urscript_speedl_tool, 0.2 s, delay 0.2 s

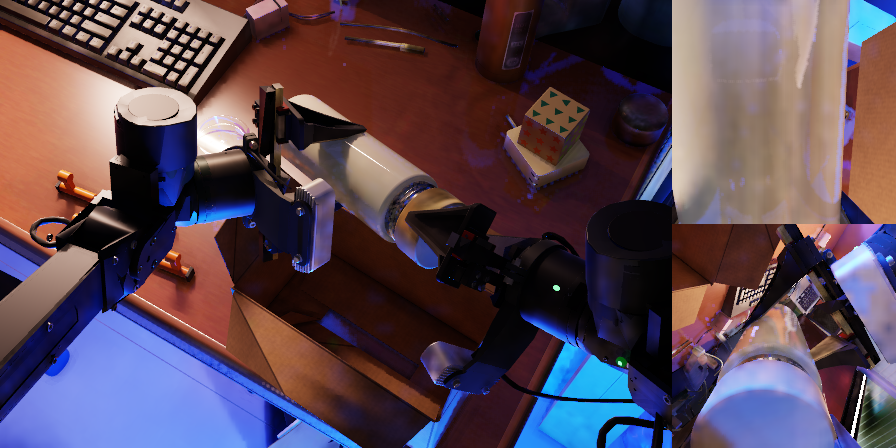R 75 576 339, -66 37 65, -60 -79 -16, 60. L 0 616 435, 90 25 35, -8 90 -43, 65. Camera 874, -1 86 52, 100 2 0

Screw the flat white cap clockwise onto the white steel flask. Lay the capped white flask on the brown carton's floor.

speedl(in_tool([-0.003, -0.001, 0.033, 0.00, 0.00, 0.00]), a=5) # right
rq_move(197) # right
speedl(in_tool([0.000, 0.000, 0.000, 0.00, 0.02, 0.00]), a=5) # left
rq_move(186) # left
